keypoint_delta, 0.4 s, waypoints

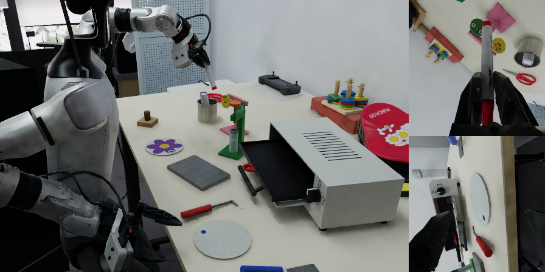R -67 480 564, 94 35 3, -35 94 -3, 82. L 2 266 1071, 56 77 31, -81 44 38, 13. Camera 510, 0 42 91, 100 0 0

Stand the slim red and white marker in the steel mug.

R499499505502496502499504506 L495502563509490509497501506
